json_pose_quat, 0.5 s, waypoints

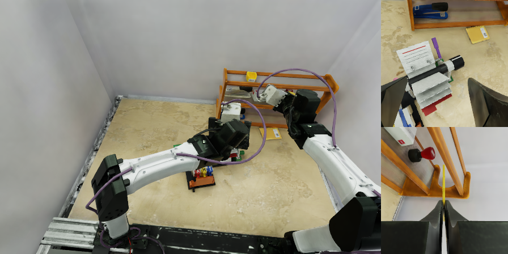R 485 -320 318, 95 -16 -26, 20 -33 92, 3. L 341 -73 253, 87 -28 -41, -22 -96 19, 88. Camera -83 53 819, 62 4 -79, 8 -100 2
{"right": {"position": [0.485, -0.320, 0.318], "rotation": [0.401, 0.674, 0.418, 0.458], "gripper": 0.003}, "left": {"position": [0.341, -0.073, 0.253], "rotation": [0.141, 0.838, -0.042, 0.526], "gripper": 0.088}}

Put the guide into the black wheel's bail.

{"right": {"position": [0.456, -0.268, 0.303], "rotation": [0.179, 0.774, 0.418, 0.442], "gripper": 0.000}, "left": {"position": [0.341, -0.071, 0.285], "rotation": [0.200, 0.810, -0.064, 0.548]}}
